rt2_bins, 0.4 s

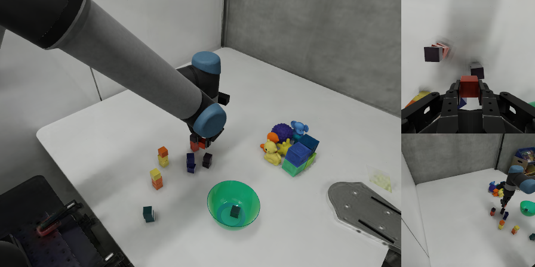R 619 -4 119, -1 0 -100, 24 -97 0, 24. Camera 183 -406 707, 53 50 -68, 70 -72 1

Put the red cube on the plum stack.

0 130 123 125 127 127 130 255
